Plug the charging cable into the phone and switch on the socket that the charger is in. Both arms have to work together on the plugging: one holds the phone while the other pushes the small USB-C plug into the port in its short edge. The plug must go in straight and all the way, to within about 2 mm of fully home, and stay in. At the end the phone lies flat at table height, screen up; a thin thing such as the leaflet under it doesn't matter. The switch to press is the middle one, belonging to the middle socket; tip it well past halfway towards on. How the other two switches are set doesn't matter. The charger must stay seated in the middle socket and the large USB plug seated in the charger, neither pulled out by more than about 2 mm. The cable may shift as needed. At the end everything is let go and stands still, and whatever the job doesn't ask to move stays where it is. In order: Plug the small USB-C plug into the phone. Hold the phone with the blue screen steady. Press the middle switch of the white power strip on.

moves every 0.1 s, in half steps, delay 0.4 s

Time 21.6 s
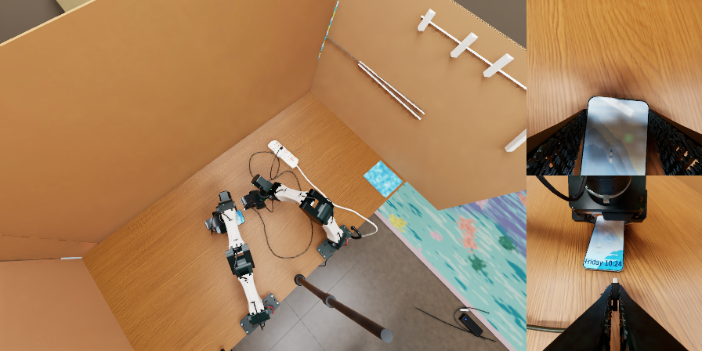C571 R479817316433564463455504589010 L443824294460588474453505588077

R480476502501488515490 L478504491501484503490
R480476502499488515490 L478504489501484503490
R480480502498488512490 L478506489499484502490
R481484500498488512490 L479508487499484502490
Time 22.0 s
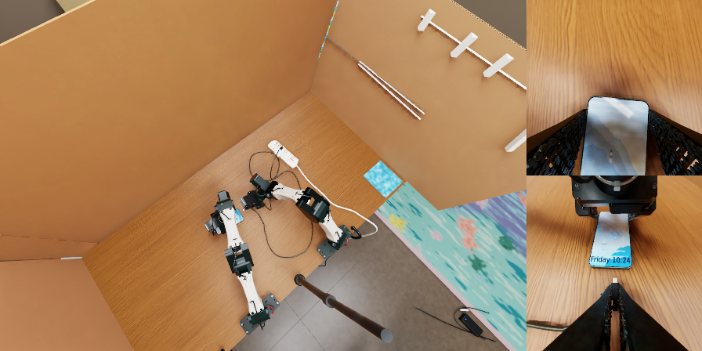C571 R478820316435564459449503586010 L442824292462587470443503582077

R483478501500490513490 L480508489499488502490
R483470501500492513490 L480508489499492502490
R485468501498494512490 L480506489498494499490
R485470501499496510490 L480508489498494499490
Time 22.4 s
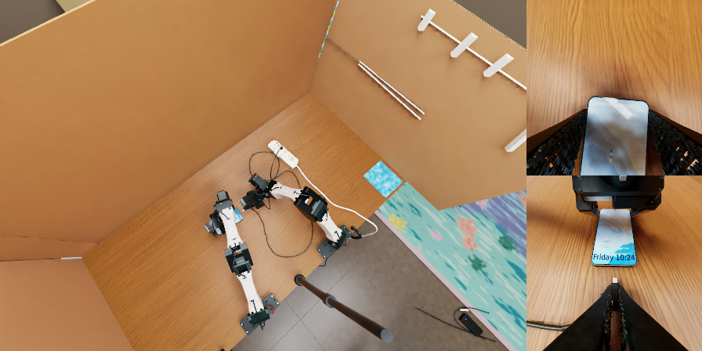C571 R477822316436563457445502584010 L442824292463587468438503579077

R485470501499496510490 L480506489498494499490
R485470501499496510490 L480506489498494499490
R485470501499496510490 L480506491
R485470501499496510490 L480506491
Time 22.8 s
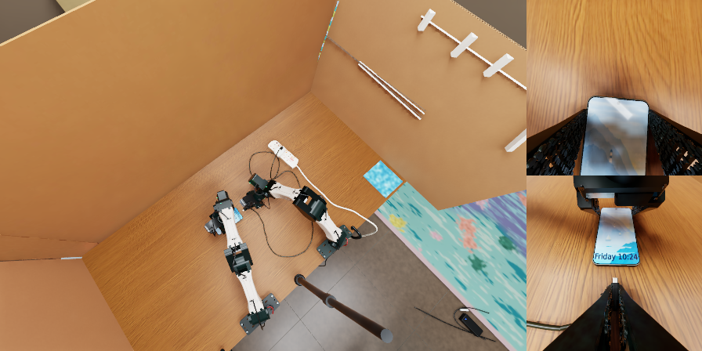C571 R477823316436563456444501583010 L441824292463587468437502577077

R485470501499496510490 L480506491
R487474500499496510490 L480506491
R492480499498496506490 L480508491
R496486499 L480508491
R496490501 L480506491
R497494501 L480506491
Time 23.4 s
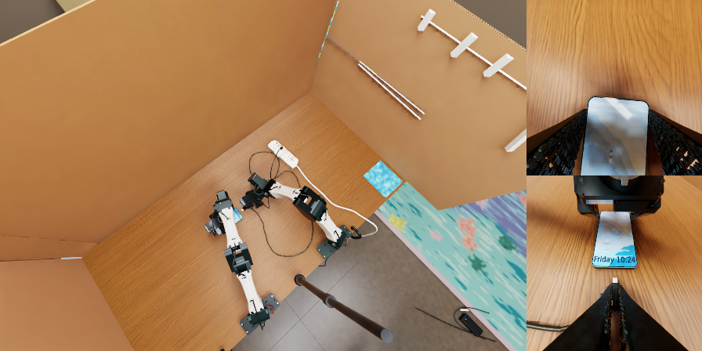C571 R475821316435561455443500582010 L441824292464587467436502577077

R498494499 L480506491
R498494499 L480508491
R498496499 L480508491
R497494501 L480508491
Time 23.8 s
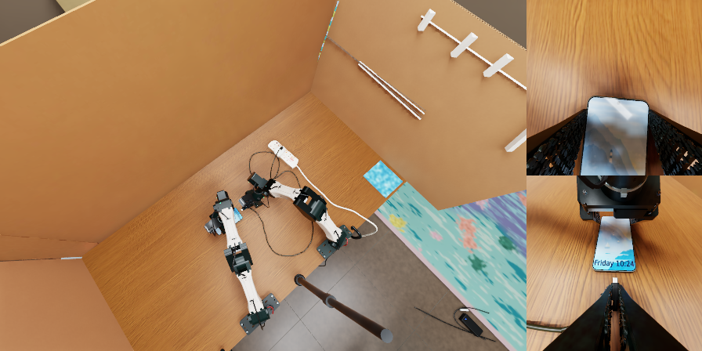C571 R475819316435560454442500582010 L441824292464587467436502577077

R498494499 L480506491
R497496501 L480506491
R498496499 L482506492
R498496499 L485506493
R500496500 L487506494
R498496499 L487506494
R498496499 L487508494
R494498500 L487506494
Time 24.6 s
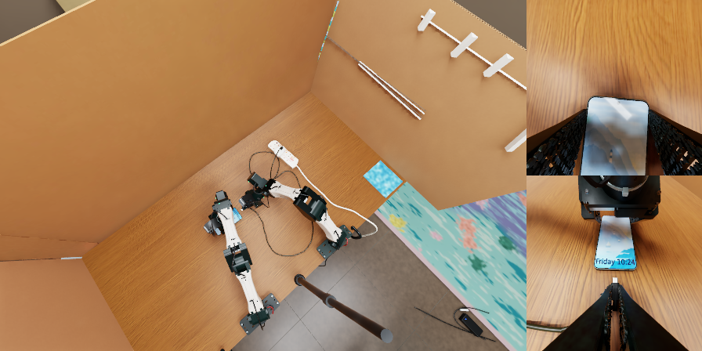C571 R475819316435560454442500582010 L441824291464587467435502576077

R488500498497500501490 L487508494
R488500498 L487508494
R485502495 L487508494
R482502492496502501490 L487506494
R483500494 L487508494
R487502494 L487506494
R490502492 L487506494
R492504491496500499490 L487506494
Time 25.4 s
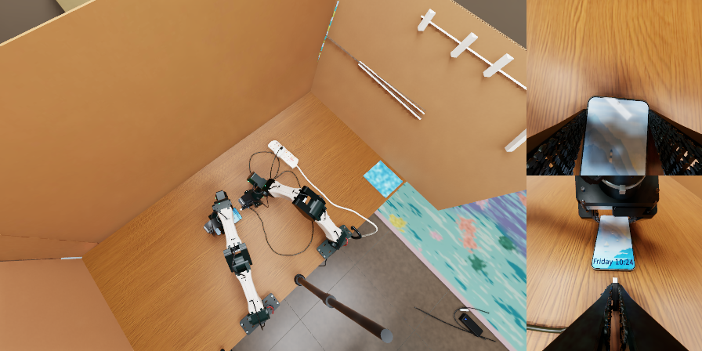C571 R474820317435560454442500582010 L441824291464587467435502576077

R493508489 L489506494
R495510490 L489506494
R496510488495500496490 L489508494
R496510488 L489506494
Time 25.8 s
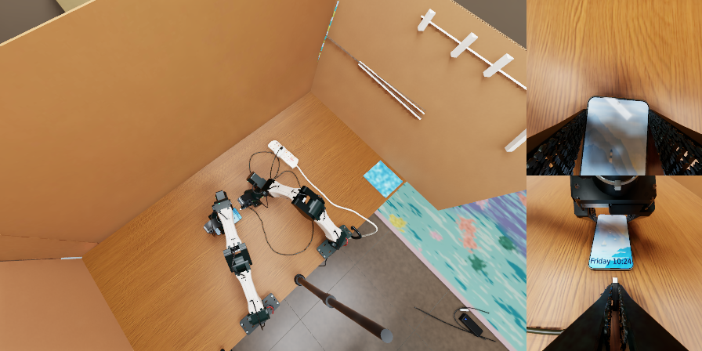C571 R473821317434560454443500582010 L440824291464587467435502576077

R495510490 L489508494
R496512488495500496490 L489506494
R497516489495500496490 L489506494
R498520487496500494490 L489506494
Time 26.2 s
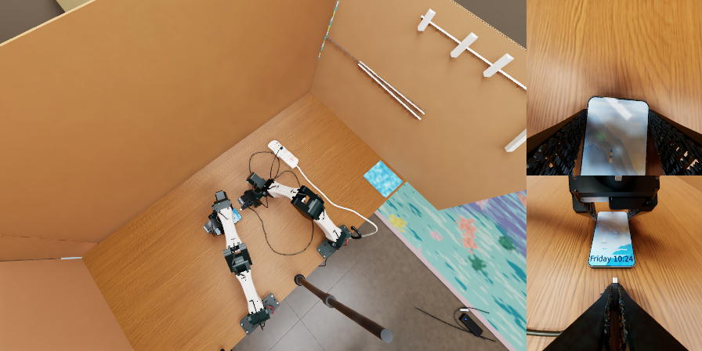C571 R473823317435560454443502582010 L440824291464587467435502576077

R500524487496500492490 L489506494
R502528488494500492490 L489506494
R504532487494502492490 L489506494
R500500500500500500490 L489506494
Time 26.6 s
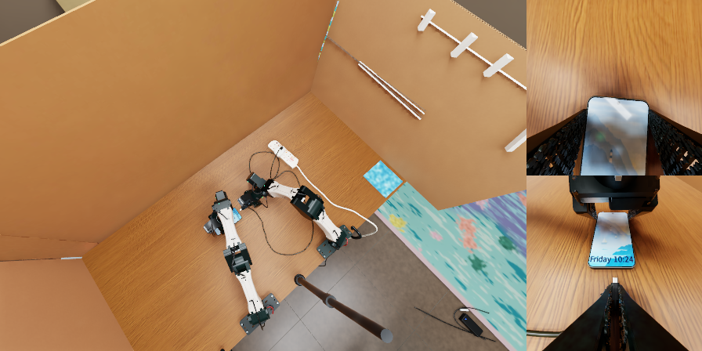C571 R473823317435559453443502582010 L440824291464587467435502576077

L489506494
L489506494
R497500495 L489506494
R495500490500498500490 L489506494
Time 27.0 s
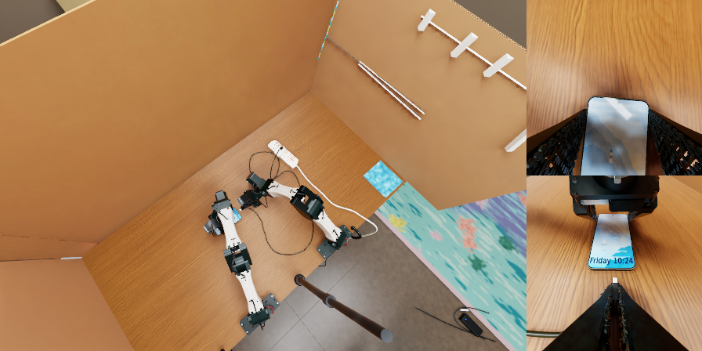C571 R473823317434558452443503582010 L440824291464587467435502576077

R492500487502496501490 L489506494
R492500487 L489506494
R492500485 L489506494
R491500482 L491506495
R492500480502496501490 L493506496
R490500480 L497506497
R492500480500496500490 L499506497
R492500480 L497506497
R492500480502496501490 L499506497
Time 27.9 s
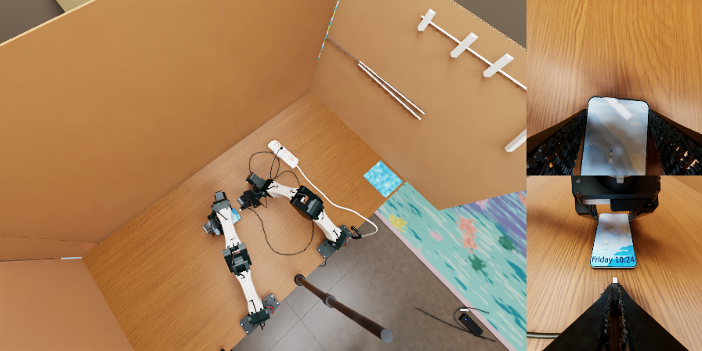C571 R472822316435558452442502581010 L439824291464587466435502576077

R492500480 L499506497
R492500480500496500490 L499506497
R492500480 L499506497
R492500480502496501490 L499506497
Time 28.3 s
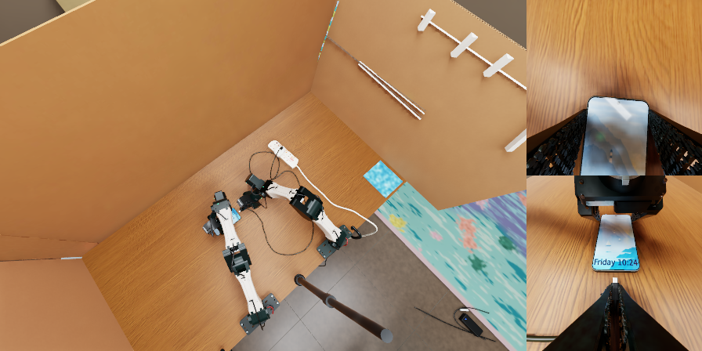C571 R472822314435558451441502581010 L439824291464587466435502576077

R492500480 L497506497
R494500479500496500490 L496506499
R492500479 L499506497
R493500477500494500490 L500506500
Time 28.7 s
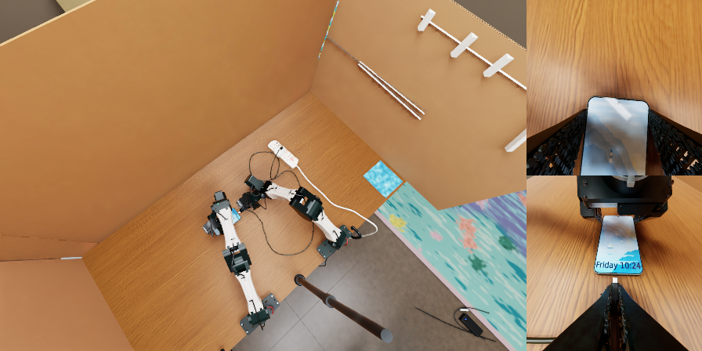C571 R471822313436558450440502580010 L439824291464587466435502576077

R491500476 L501506498
R492500474500494500490 L502506501
R490500472500494500490 L503506499
R491500470500494500490 L504506501
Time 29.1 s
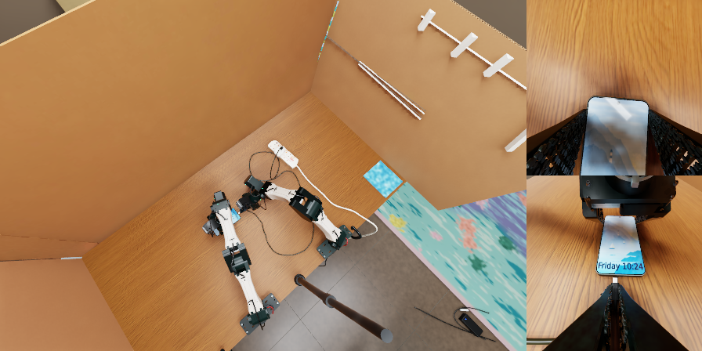C571 R471822312436558450440502580010 L439824291464587466434502575077

R489500469500492500490 L504506501
R490500467500492500490 L506506502
R490500467500492500490 L508506503
R492500474 L508506503
R492500474 L508506503
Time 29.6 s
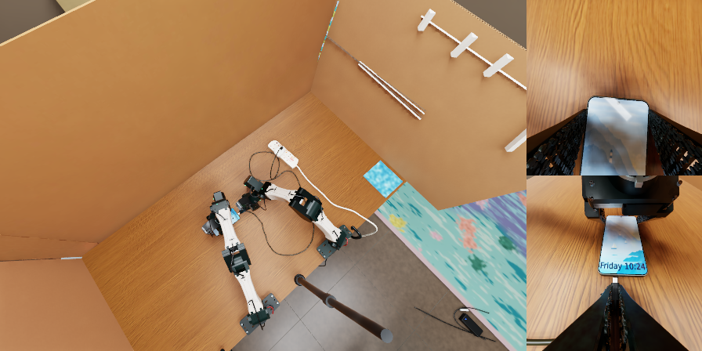C571 R471823311436558450439502579010 L438824290464587466434502575077

R492500474 L508506503
R492500474 L508506503
R492500474 L509506503
R491500476 L508506503
R493500477 L509506503
R500500500500500500490 L511506504
R500500500 L515506507
L515506507
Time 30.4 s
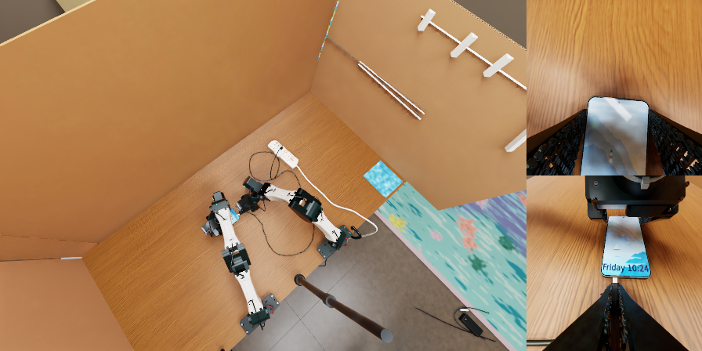C571 R470823310437559449438502579010 L438824290464587466434502575077

L515506507
R502496513 L515506507
R504492527502502501490 L515506507
R503492528 L515506507
R499490535503504503490 L515506507
R498488539503506503490 L515506507
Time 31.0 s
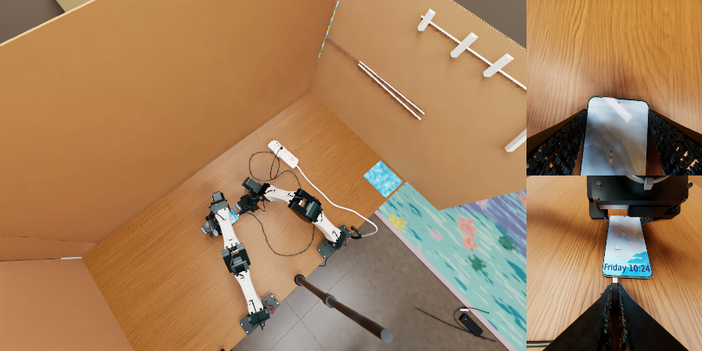C571 R470823309438559449438502578010 L437824290464587465434502575077

R499486542503506503490 L515506507
R500488544503506503490 L515506507
R501488549503508503490 L515506507
R501490553505508504490 L515506507
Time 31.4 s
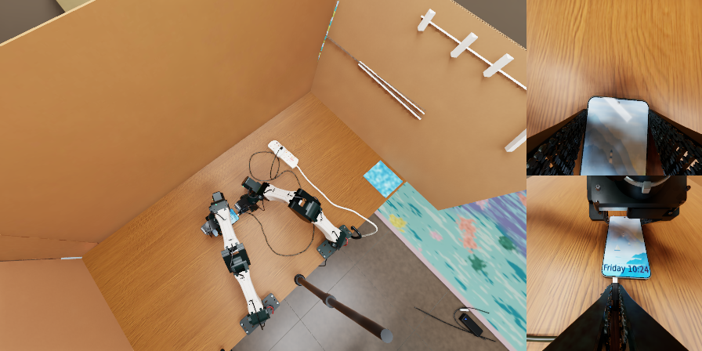C571 R469822310438560449437502578010 L437824290464587465434502575077

R502488558507510504490 L515506507499506497490
R500486557507510504490 L515506505499506497490
R502490545505508504490 L515506505499506497490
R504496533506506502490 L515506505497506497490
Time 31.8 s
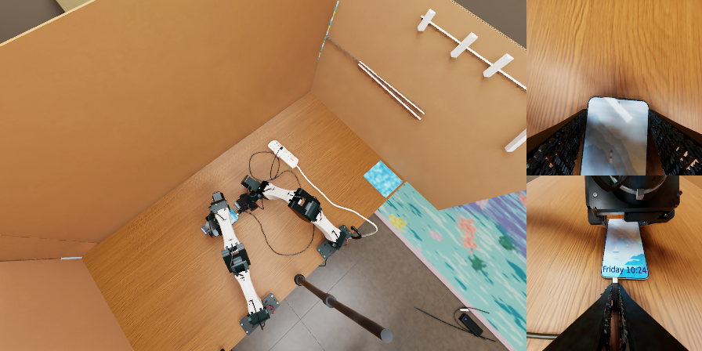C571 R469821311439559448437503577010 L437824290464587465432501574077

R506502525504506499490 L516506503497506497490
R506502525504506499490 L515506507499506497490
R506502525504506499490 L515506505499506497490
R506502525504506499490 L515506505499506497490
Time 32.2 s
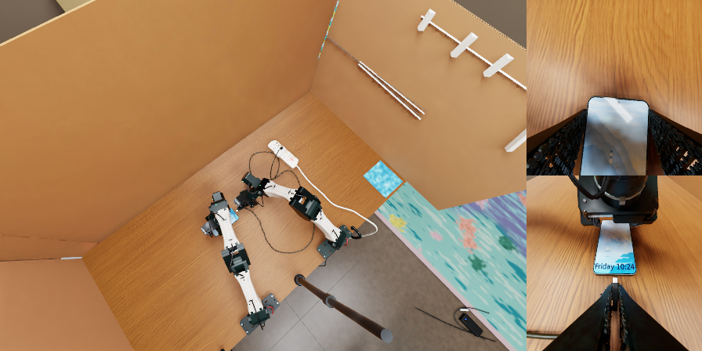C571 R468819315436559450438501579010 L437824290464587465432501574077

R506502525504506499490 L515506505499506497490
R505500523 L516504503497506497490
R504500518 L516504503497506497490
R501498509 L515506505499506497490
R499498504 L515506505499506497490
R499498504 L515506505499506497490
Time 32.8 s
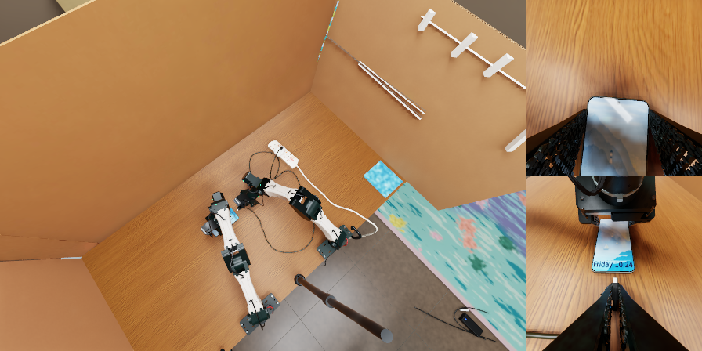C571 R469819316436559451439500580010 L437824290464587465432501574077

R499498504 L516506503497506497490
R499498502 L516506503497506497490
R499498504 L515506505499506497490
L515506505499506497490
L515506505499506497490
L516506503497506497490
L516506503497506497490
L515506505499506497490
L515506505499506497490
L515506505499506497490
L516506503497506497490
L516504503497506497490
R495498496499498502490 L515506505499506497490
R492500493 L515506505499506497490
R489504488 L515506505499506497490
R489508482 L516506503497506497490
R490510478496498501490 L516506503497506497490
R491514476494496498490 L515506505499506497490
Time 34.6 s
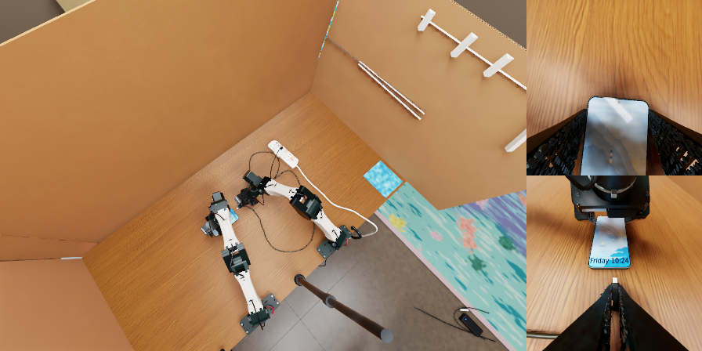C571 R469819318435560452440499580010 L437824290464587465432501574077

R495520471491496495490 L515506505499506497490
R499522472490498492490 L515506505499506497490
R500518475491498495490 L516504503497506497490
R499516477491498495490 L516506503497506497490
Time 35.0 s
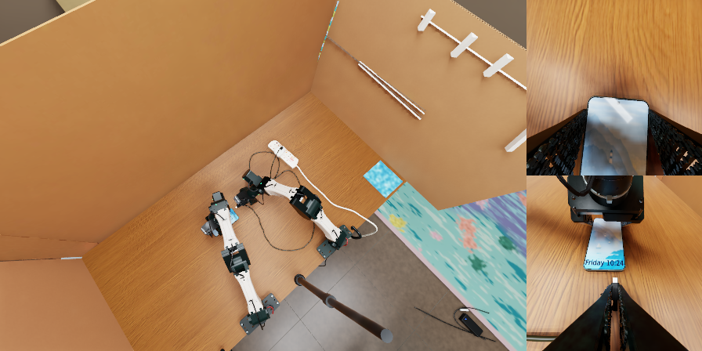C571 R467818319433559454440495580010 L437824290464587465432501574077

R501520477492498493490 L515506505499506497490
R502522475490498492490 L515506505499506497490
R502520475490498492490 L515506505499506497490
R501518477491498495490 L516506503497506497490
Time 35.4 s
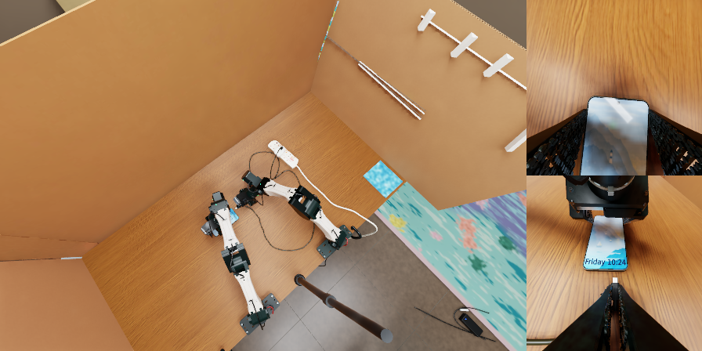C571 R467820319434559453440496580010 L437824290464587465432501574077

R501518477491498495490 L516506503497506497490
R502520475490498492490 L515506505499506497490
R504524476490498492490 L515506505499506497490
R504528476490498492490 L515506505499506497490
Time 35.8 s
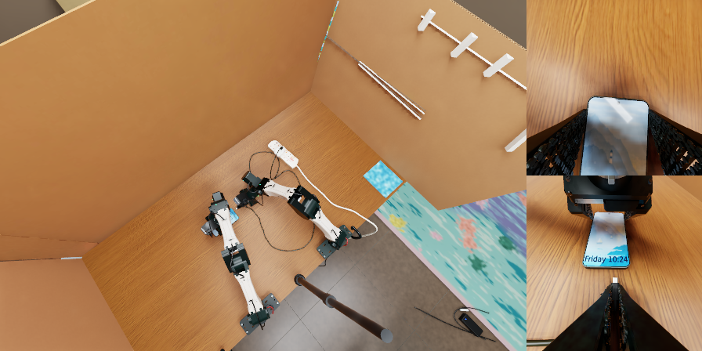C571 R468823318435559453440498580010 L437824290464587465432501574077

R506532475490498491490 L516506503497506497490
R506536475489498488490 L516506503497506497490
R508540475489500488490 L515506505499506497490
R500500500500500500490 L515506505499506497490
R500500500 L515506505499506497490
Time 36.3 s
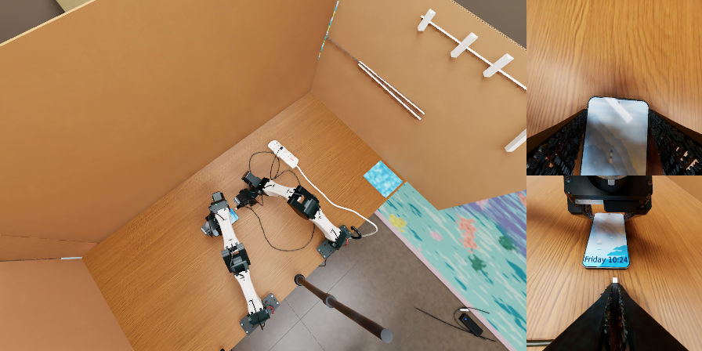C571 R467823318435559452440498580010 L437824290464587465432501574077

L516506503497506497490
R498502493 L516506503497506497490
R500504487499498497490 L515506505499506497490
R500504481497496495490 L515506505499506497490
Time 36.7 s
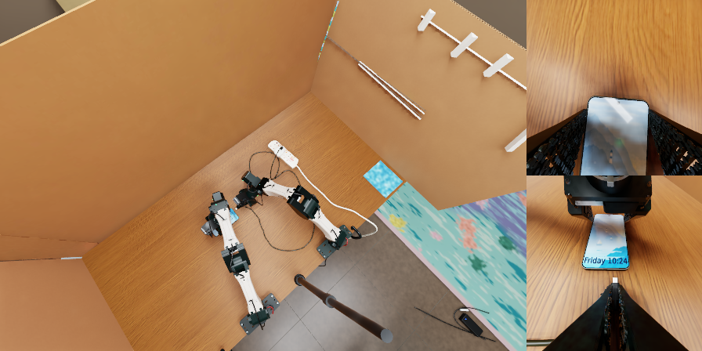C571 R467822318435558451439498579010 L437824290464587465432501574077

R501506477496496494490 L515506505499506497490
R504508476496496494490 L516506503497506497490
R506510470494496492490 L516504503497506497490
R506510470494496492490 L515506505499506497490
R504510470494496492490 L515506505499506497490
R502508469496496494490 L515506505499506497490
R501508471496496494490 L516506503497506497490
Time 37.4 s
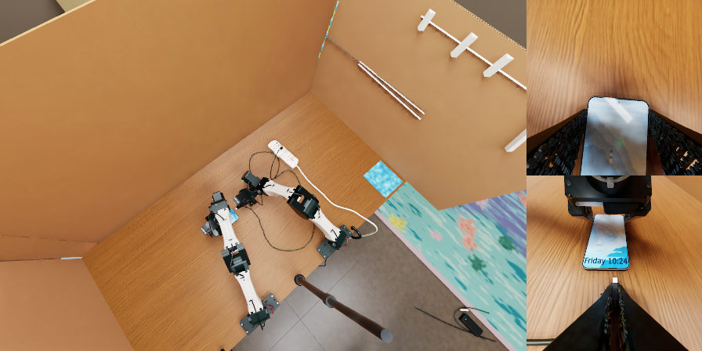C571 R467822318435558451439499579010 L437824290464587465432501574077

R501508471496496494490 L516506503497506497490
R502508473496496494490 L515506505499506497490
R502508473496496494490 L515506505499506497490
R502508475496496494490 L515506505499506497490
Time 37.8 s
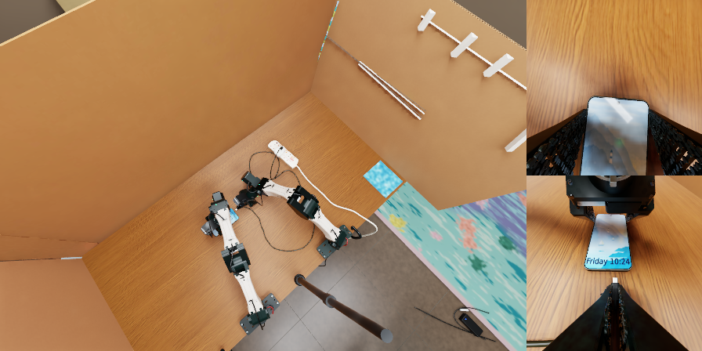C571 R467823317436558450439500579010 L437824290464587465432501574077

R504508476496496494490 L516506503497506497490
R502508475496496494490 L516504503497506497490
R502508475496496494490 L515506505499506497490
R502508475496496494490 L515506505499506497490
R502508475496496494490 L515506505499506497490
R502508475496496494490 L516506503497506497490
R502508480 L516506503497506497490
R503508484 L515506505499506497490
R503508484 L515506505499506497490
R503508484 L515506505499506497490
